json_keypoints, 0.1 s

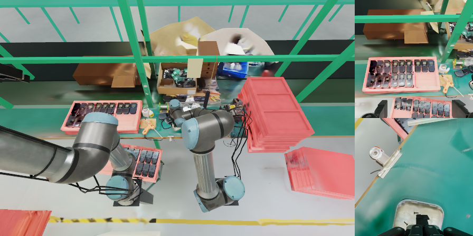R 514 7 22, 0 0 -100, 80 60 0, 2. L 270 525 785, 49 0 -87, -1 -100 -1, 88. Camera -101 -16 1126, 53 0 -85, -1 -100 -1
{"right": {"points": [513.5, 6.3, 142.0, 505.0, 0.0, 22.0, 522.6, 13.1, 22.0]}, "left": {"points": [211.1, 524.1, 889.0, 269.8, 470.8, 784.1, 270.9, 578.4, 785.2]}}

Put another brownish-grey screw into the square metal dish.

{"right": {"points": [513.8, 6.2, 142.0, 499.5, -4.2, 21.9, 528.1, 17.1, 22.0]}}
